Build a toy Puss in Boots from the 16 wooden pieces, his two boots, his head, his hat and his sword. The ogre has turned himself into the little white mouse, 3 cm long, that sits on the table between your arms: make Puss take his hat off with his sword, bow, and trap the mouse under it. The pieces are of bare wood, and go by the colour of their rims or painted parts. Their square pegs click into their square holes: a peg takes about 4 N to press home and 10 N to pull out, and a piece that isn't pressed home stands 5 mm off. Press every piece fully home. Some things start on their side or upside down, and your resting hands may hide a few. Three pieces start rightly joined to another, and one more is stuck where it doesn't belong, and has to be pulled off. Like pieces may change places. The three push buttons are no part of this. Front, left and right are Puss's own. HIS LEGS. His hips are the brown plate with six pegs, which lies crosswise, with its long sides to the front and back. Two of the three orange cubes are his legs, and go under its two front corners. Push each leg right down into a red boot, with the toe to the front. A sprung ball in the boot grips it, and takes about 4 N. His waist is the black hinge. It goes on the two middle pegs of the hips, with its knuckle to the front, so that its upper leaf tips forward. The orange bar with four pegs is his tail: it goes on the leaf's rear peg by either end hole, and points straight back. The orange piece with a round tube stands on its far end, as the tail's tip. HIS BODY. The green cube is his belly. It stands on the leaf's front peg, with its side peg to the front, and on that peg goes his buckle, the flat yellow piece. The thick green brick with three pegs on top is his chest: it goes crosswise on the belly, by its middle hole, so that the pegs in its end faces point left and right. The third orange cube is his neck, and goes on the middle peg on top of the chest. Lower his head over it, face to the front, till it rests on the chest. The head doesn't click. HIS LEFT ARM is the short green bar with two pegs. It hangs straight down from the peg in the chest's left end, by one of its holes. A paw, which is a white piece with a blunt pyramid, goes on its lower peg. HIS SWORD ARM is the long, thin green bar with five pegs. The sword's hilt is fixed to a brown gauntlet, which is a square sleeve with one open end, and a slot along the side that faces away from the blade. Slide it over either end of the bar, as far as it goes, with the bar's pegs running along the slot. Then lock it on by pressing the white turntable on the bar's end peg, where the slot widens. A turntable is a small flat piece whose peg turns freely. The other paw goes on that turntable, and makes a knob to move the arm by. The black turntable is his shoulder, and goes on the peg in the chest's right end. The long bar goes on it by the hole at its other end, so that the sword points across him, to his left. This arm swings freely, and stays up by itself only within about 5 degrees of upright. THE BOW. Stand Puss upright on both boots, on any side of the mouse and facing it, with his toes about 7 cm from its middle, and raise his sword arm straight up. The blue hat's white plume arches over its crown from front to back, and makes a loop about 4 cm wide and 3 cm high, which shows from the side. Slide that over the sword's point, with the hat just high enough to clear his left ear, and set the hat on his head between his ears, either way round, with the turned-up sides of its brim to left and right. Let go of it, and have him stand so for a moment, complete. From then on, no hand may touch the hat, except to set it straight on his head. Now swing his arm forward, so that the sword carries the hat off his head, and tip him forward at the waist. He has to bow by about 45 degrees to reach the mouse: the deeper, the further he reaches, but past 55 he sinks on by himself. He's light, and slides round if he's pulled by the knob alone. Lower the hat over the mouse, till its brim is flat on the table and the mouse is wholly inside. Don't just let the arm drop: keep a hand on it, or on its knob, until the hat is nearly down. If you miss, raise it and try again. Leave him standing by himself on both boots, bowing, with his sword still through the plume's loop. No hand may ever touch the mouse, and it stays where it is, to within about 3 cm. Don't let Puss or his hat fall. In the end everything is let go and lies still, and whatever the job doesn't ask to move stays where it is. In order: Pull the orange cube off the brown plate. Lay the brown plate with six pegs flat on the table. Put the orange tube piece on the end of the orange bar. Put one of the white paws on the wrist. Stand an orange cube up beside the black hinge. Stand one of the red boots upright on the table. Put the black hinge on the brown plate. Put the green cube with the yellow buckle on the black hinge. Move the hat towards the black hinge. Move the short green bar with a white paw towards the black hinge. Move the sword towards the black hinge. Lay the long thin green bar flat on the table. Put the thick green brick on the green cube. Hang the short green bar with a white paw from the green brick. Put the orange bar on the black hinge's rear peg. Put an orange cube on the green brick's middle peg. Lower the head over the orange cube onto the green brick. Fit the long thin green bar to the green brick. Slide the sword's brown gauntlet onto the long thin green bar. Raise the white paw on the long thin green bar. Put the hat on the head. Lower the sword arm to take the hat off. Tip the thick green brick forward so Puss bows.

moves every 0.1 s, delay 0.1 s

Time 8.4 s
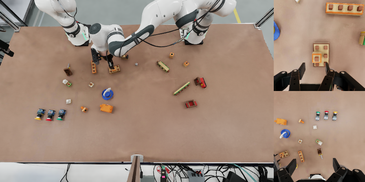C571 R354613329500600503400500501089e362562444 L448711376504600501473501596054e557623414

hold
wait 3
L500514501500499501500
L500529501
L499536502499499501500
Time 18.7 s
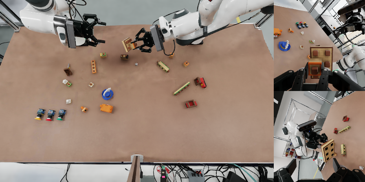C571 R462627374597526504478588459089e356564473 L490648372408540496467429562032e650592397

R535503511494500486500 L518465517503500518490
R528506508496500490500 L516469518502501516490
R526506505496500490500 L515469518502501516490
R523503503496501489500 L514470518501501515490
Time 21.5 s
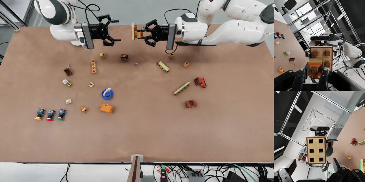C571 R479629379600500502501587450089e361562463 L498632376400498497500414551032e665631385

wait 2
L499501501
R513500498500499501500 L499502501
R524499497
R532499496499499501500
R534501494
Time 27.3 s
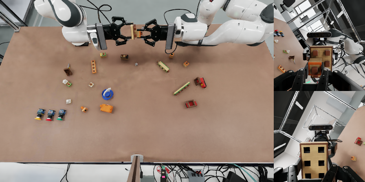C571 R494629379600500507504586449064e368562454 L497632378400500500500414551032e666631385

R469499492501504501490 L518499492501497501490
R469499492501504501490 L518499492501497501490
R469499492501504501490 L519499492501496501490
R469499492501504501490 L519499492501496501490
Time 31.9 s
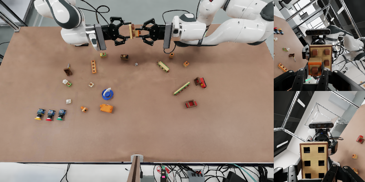C571 R492629381599498511507586449064e368562453 L495633381400503503499415553032e664627385

R475501499 L512501500500505500490
R474502497 L514502498501507502490
R473501496 L516501497501502505490
R471498496 L519498497501496508490
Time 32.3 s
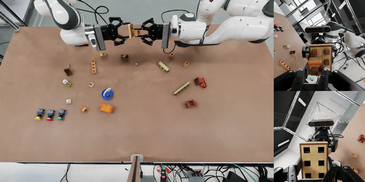C571 R491630382599498512508586449064e367562453 L494633381401507508499415553032e664625386

R469498496 L520498497501492510490
R468498496 L521497497501491511490
R465497495 L523497496501494508490
R463497494501503500490 L525496496501497504490
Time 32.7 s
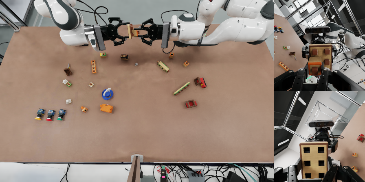C571 R490631382599499514508585449064e367562453 L493634382400504505499416554032e663626385

R463496494501504500490 L526496495501498502490
R463496493501504500490 L527496494501498502490
R464497493501504501490 L527497494501498502490
R464497493501504501490 L527497494501497502490
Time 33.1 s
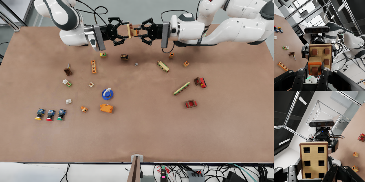C571 R490630383599498514509585449064e367562453 L493634382400504506500416554032e662626384

R464497492501504501490 L527497493501497502490
R464497492501504501490 L527497493501497502490
R464498492501505501490 L527497493501497502490
R464498492501505501490 L527498493502497502490
R464498492501505501490 L527498493502497502490
R464498492501505501490 L527498493502497502490
R464498492501505501490 L527498493502497502490
R464498492501505501490 L527498493501497503490
R464498492501505501490 L527498493501497503490
R464498492501505501490 L527498493501497503490
R500500500500500500490 L500500500500500500490
hold
R505500500 L495501500
R505500500 L495501500
R505500500500502503490 L495501500
R506500500500503505490 L495501500
R506500500500504507490 L495501500
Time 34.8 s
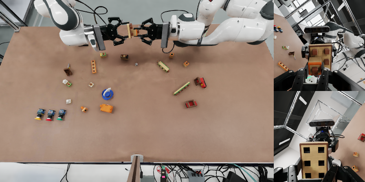C571 R490631383599498514509585449064e367562454 L493634382400504506499416554032e662626385

R506499501499505509490 L495500501
R505498500500505509490 L496499501
R504497501500505507490 L498498502
R502498501501502507490 L499498503
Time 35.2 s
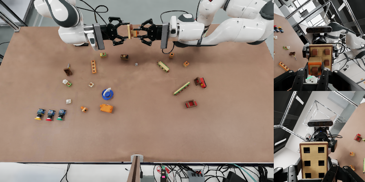C571 R490631382599503511503585447064e366562455 L492634381400505506499416554032e662626384

R501498501501500507490 L500498503
R500499500501500503490 L501499502
R499499499501500500490 L503499501
R498499498501504499490 L504499501
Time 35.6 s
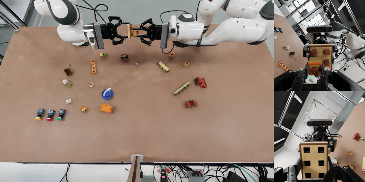C571 R489631382599505512503585447064e366562457 L492634382400505506499416554032e662626384

R497500498501506499490 L505499501
R497500498501507502490 L506500500
R496500498500507506490 L507500501
R495500499500503507490 L508500502
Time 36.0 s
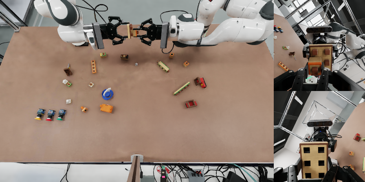C571 R489631382599504511503585448064e366562457 L492634382400505506499416554032e662626384

R494499499500500507490 L509500502
R492499501501500504490 L510500503
R491499500501502501490 L512500502
R492499500 L513500502
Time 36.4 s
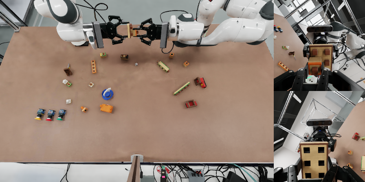C571 R489630383599506512501585447064e365562458 L492634382400505507500416554032e662626384

R492499500 L513500502
R492499500 L513500501
R492499499 L513500501
R492499499 L513500501
R492499499 L513500501
R492499499 L512500501
R492499499 L512500500
R492499498 L512500500
R492499498 L512500500
R492499498 L512500500
R492499498 L512500500
R492499498 L512500500
R491499498501504500490 L512500500
R489499498501505499490 L512500500
R488499498501506497490 L512500500
R487499498500506496490 L512500500
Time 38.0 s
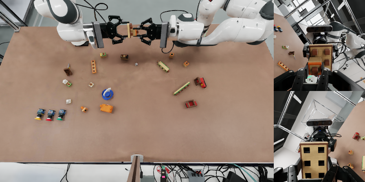C571 R489630383599504511502585448064e365562458 L492634383400505507500416554032e662626384

R486499498500506496490 L512500499
R485500497500505496490 L512500499
R486500497500507499490 L513501498
R486500496500508501490 L513500498
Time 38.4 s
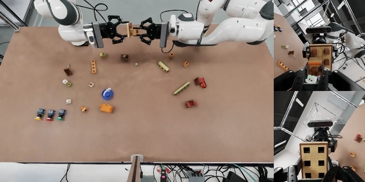C571 R489630384600501509504585448064e365562459 L492634383400505508500416554032e662626384

R486499496500510502490 L513500497
R487499495499510503490 L513500497
R487499495500510502490 L513500496
R486500495500509501490 L513501496
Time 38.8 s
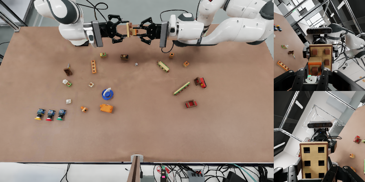C571 R489630384600501505502585448064e364562460 L492633384400505508500416554032e662626384

R486501494500507499490 L513501495
R486502494501506497490 L513502495
R486502494501506497490 L513502494
R486502494500506498490 L513502494
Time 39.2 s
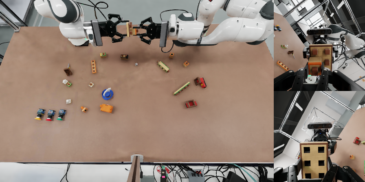C571 R489630385600499503502585448064e364562462 L492633384400505508500416554032e662626384

R487502493500505500490 L513502494
R487502493500505500490 L514502493
R487502493500505500490 L514502493
R487502493500505500490 L514502493
R487502493500505500490 L514502493
R487502493500505500490 L514502493
R487502493500504500490 L514502493
R487502493500504501490 L514502493
R487501493500504501490 L514502493
R487502493500504501490 L514502493
R487502493500504501490 L514502493
R487502493500504501490 L514502493
R487502493500504501490 L514502493
R488501492500502502490 L513502493
R488501492500499504490 L513502493
R488501492500499504490 L513502493
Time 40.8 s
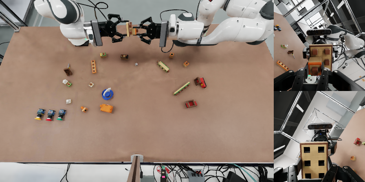C571 R488630385600498502503585447064e363562461 L492633384400505508500416554032e663626385

R489501492501500504490 L512502494
R491500498501500503490 L512500498
R493500503 L508499503
R491499505501500502490 L506497504
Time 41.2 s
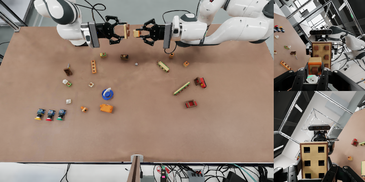C571 R485630382600500501501585447064e363562462 L497635381400506505498416554032e666626387

R490499505 L504495504
R488498505501501502490 L504494504
R488498505501502502490 L504493504
R490498504 L503492504
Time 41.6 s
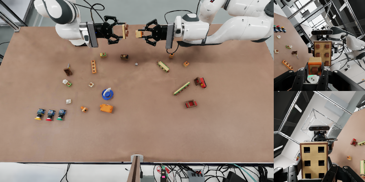C571 R483631382600500500500585447064e362562464 L499636381400506504497416554032e669626389

R493498504 L500492505500502502490
R495498502 L498492505500502502490
R497499501 L496492505500503502490
L495493504500503502490
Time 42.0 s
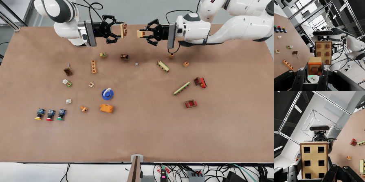C571 R481630383600500499500585447064e361562466 L501636382400506504497416554032e670626390

L495493504500502502490
L496493502500502502490
L496493501
L496495500
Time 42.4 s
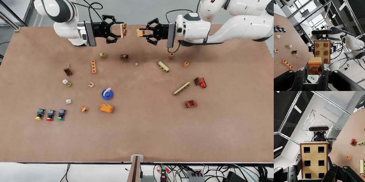C571 R481630382600500499499585448064e360562466 L500635383400506506498416554032e670626390

L496496498
R501501502 L497497497
R501501502 L497499498
R502502502 L497500499
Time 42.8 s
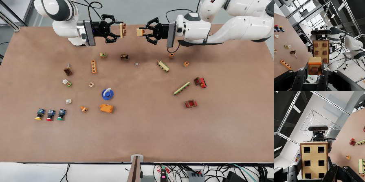C571 R480630382600501499498585448064e360562467 L500633383400505506499416554032e670627389

R502502502 L497501500
R502501501 L498502500
R502501501 L500502500
L501503499
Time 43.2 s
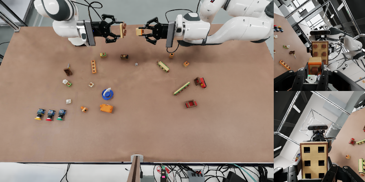C571 R481630383600502499498585448064e360562467 L499633383400504507500416554032e670627389

L501503499
L501502499
hold
hold
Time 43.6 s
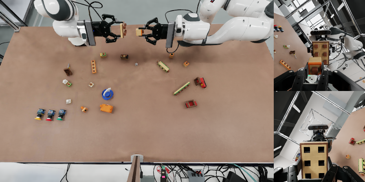C571 R481630383600502499498585448064e360562467 L499634383400504507500416554032e670627389

hold
L512508496503499493490
L523515492506499485490
L532527487509499479490
L537537483509499474490
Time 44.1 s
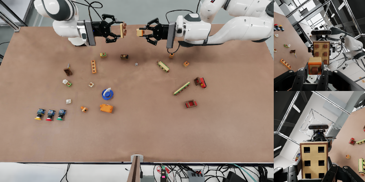C571 R481630383600502499498585448064e360562467 L502634381401508508497414551032e673625392

L531539485507498475490
L527544486507497474490
L523546486508496474490
L518542487508497477490
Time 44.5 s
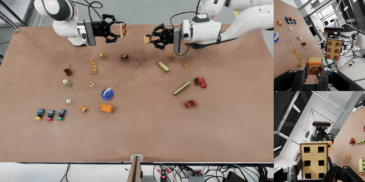C571 R481630383600502499498585448064e360562467 L512644376404526509481413546032e680614402

L519543483508496476490
L521544481508496476490
L521542481508495477490
L522544479508495477490
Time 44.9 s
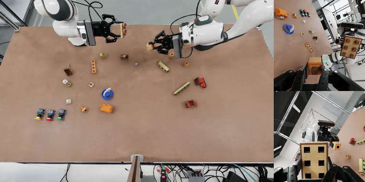C571 R481630383600502499498585448064e360562467 L517654372410542510465415540032e678603408

L523546478508494476490
L523545478507494477490
L523546476507494477490
L524547476507494476490
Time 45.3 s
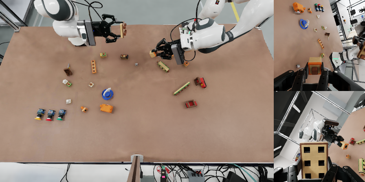C571 R481630383600502499498585448064e360562467 L522665367418556511450421535032e673594411

L523545476507494477490
L521545476507493477490
L519545476506493477490
L517543477506493478490
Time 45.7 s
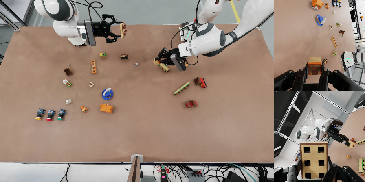C571 R481630383600502499498585448064e360562467 L529678361429570512435429529032e665587412

L517542476505493478490
L518542475505492477490
L518538476505492478490
L519538475504492477490
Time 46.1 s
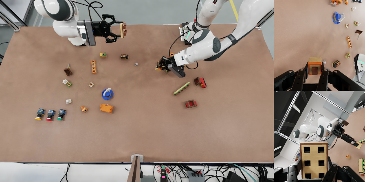C571 R481630383600502499498585448064e360562467 L534691355442580513423441523032e653582409

L520536475504491477490
L519532476503492478490
L520531476502492478490
L522532476502492477490
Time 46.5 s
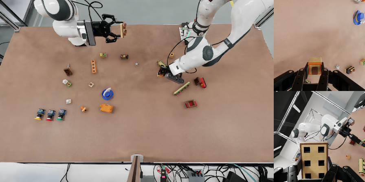C571 R481630383600502499498585448064e360562467 L538704350457589514412455516032e640580406

L521528478501492479490
L521529478501492479490
L520529479502491478490
L518524482502492481490
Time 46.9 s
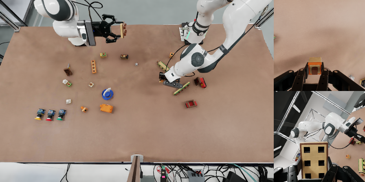C571 R481630383600502499498585448064e360562467 L544715344475596513404474510032e629582402

L513523484502492482490
L509522487502492483490
L507522489502492484490
L504517491502493488490
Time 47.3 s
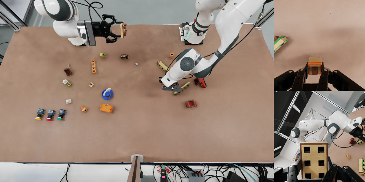C571 R481630383600502499498585448064e360562467 L548722341492599513401491505032e621585399

L502515493502495493490
L503512495501496496490
L504511496501496497490
L504508496501496498490
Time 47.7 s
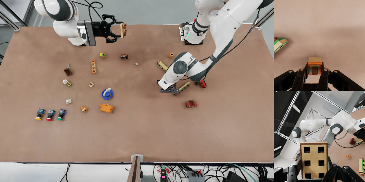C571 R481630383600502499498585448064e360562467 L547726340496599514400496504032e618588396

L502507496500496498490
L501506496500497498490
L500506496500497498490
L500506496500497499490
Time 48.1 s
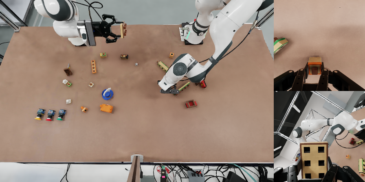C571 R481630383600502499498585448064e360562467 L548728340497599514400496503032e618589395

L500506496500497499490
L500506496500497499490
L500504496499497499490
L500502496499497499490
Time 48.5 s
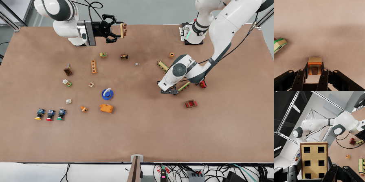C571 R481630383600502499498585448064e360562467 L548730340497599515400496504032e618590394

L500501496499496499490
L500500496499496499490
L500500496499496499490
L500500497
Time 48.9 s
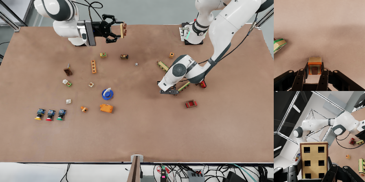C571 R481630383600502499498585448064e360562467 L548730340497599514400497502032e617590394

L500500498
hold
hold
hold
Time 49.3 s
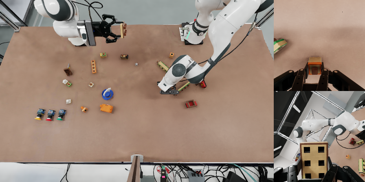C571 R481630383600502499498585448064e360562467 L548730339497599514400497500032e617590394

hold
R512498492501498501490 L501500500500501500514
R525496485502495502490 L501500500501501500514
R532496480502494503490 L501500500501500500514
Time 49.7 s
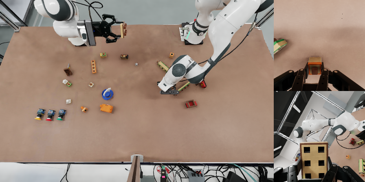C571 R482629382600501499499585447064e361562464 L548730339497599514400497500038e617590394

R541500478504491504490 L501495500501500500508
R546504478505488506490 L501490500
R544506481505488506490 L501488500
R532506486504491505490 L502474499
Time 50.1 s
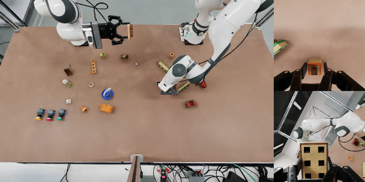C571 R493627376600503507501586449064e367562455 L548730338497599513400497500046e617590394

R519506492503494504490 L502460499
R508505498503496503490 L503455500
R502502502502497503490 L501447506501503508540
R499500504502497503490 L499444512501506515540
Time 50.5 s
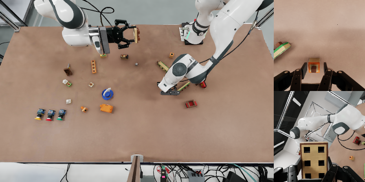C571 R498629373599504510501587450064e371562448 L546721335496599512400496500047e619587397

R499500504502497503490 L499445521501508520539
R499499503501497502490 L500448526500507521526
R498499502 L503460526500506516513
R498499501 L501463528499505515500
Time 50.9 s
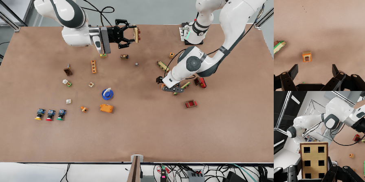C571 R499629374599506513501587451064e371562448 L543706337476596514403475506086e625580404

R498500500 L496462529498506516500
R498500500 L495466527497505515500
R498499500 L498465527496505515500
L498464528496505515500
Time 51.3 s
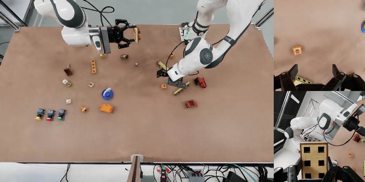C571 R498629374599507513500587451064e371562448 L538694343460590515410458511086e631575412

L500469526496504513500
R499499502 L500470525495504512500
L498470526494504513500
L498474524495503512500
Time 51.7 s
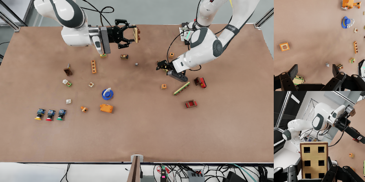C571 R498628374599506513501587451064e371562448 L534681349445582515420443517086e635570421

L497475523495503513500
L494475523495503514500
L490474522495503516500
L484466525496503520500
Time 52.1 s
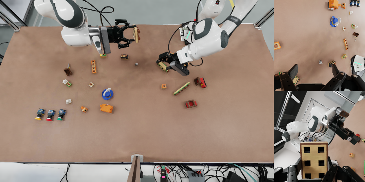C571 R498628374599506513501587451064e371562448 L532674354438578512426437523086e641569427

L482460527496504523500
L484461527497503522500
L484459528497503523500
L483457529496503523500
